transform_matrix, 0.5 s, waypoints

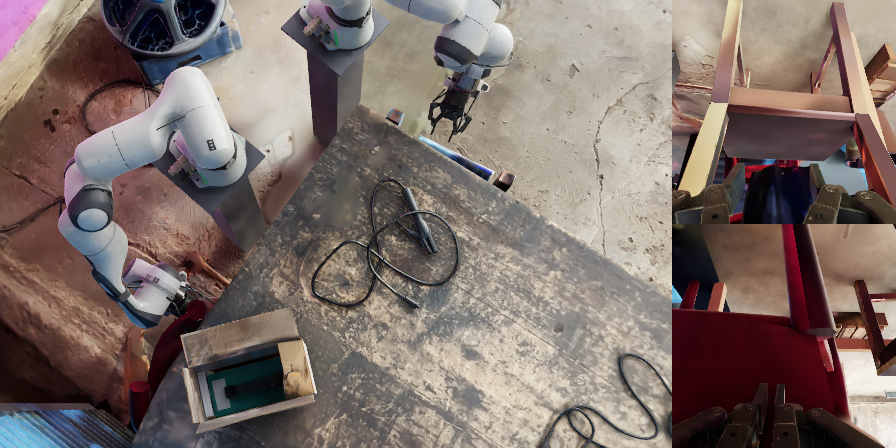R 259 -625 -290, 78 12 -62, -15 99 1, 11. L 372 311 -286, 24 -74 -62, 95 31 0, 57. Camera 671 -555 2015, -15 18 -97, 75 66 0
right matrix: -0.610 -0.148 0.778 0.259 -0.084 0.989 0.122 -0.625 -0.788 0.009 -0.616 -0.290; gripper: 0.011
left matrix: -0.194 0.951 0.241 0.372 0.592 0.309 -0.745 0.311 -0.783 -0.002 -0.623 -0.286; gripper: 0.057

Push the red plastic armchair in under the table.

right matrix: -0.583 -0.162 0.796 0.301 -0.085 0.987 0.138 -0.615 -0.808 0.012 -0.589 -0.302; gripper: 0.010
left matrix: -0.194 0.951 0.240 0.372 0.591 0.309 -0.745 0.311 -0.783 -0.002 -0.622 -0.286
